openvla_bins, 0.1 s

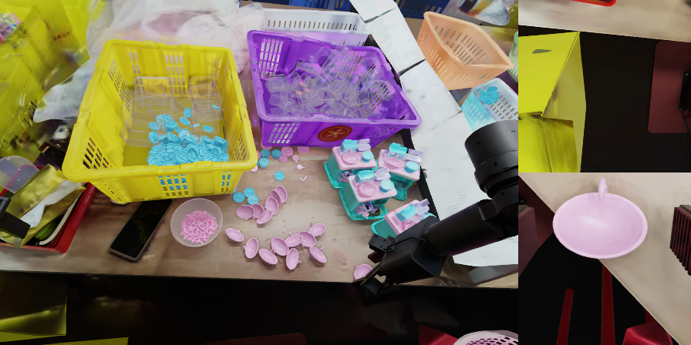R 247 228 534, -9 55 83, 66 -59 47, 68. L -425 99 371, -6 57 82, 99 -3 10, 86. Camera 576, 8 -55 -83

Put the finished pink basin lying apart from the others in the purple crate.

128 131 129 126 128 127 191 128 128 128 128 128 128 255
